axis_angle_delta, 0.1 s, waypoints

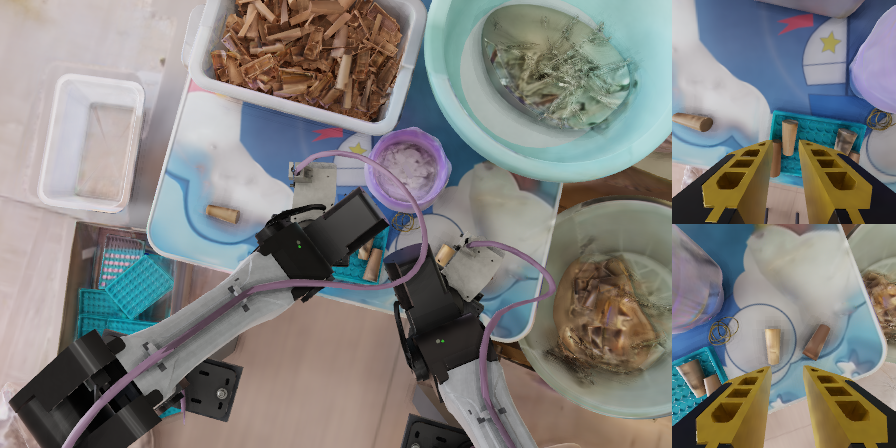R 237 -122 59, 39 -15 -91, -32 -95 1, 31. L 262 80 62, 30 8 -95, 23 -97 -1, 26. Camera 196 27 963, 9 2 -100, 26 -96 0

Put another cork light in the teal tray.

right position: 1.8 0.5 -0.5; rotation: 0.03 -0.22 0.98 0.9; gripper: 3.2
left position: -0.3 2.5 1.5; rotation: -0.06 0.14 0.99 15.2; gripper: 2.5
